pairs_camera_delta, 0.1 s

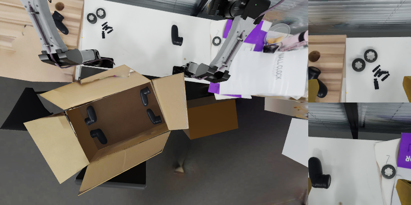R 323 -443 616, -1 -57 82, 99 10 8, 94. L -379 -511 552, 0 -61 79, 99 10 8, 94. Camera 942, 6 14 -99

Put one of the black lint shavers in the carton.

L: position x=-8 y=+3 z=+9 rotation rx=-0.3 ry=+0.3 rz=-2.2
